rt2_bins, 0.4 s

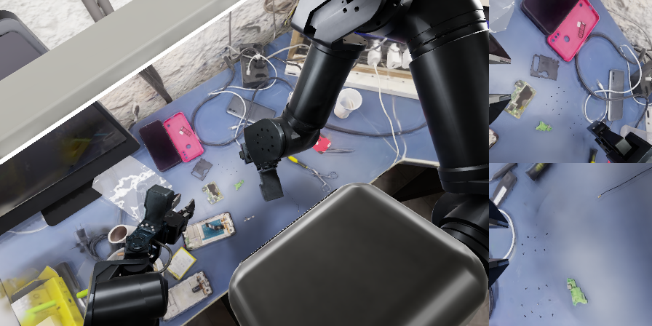R 349 -131 76, 25 -8 -97, 33 94 1, 33. L 329 110 127, 35 -56 -75, -84 -54 2, 32. Camera 162 33 853, 22 -15 -96, -58 -82 0

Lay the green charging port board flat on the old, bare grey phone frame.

0 136 106 132 124 115 186 175 122 90 111 138 133 96 180
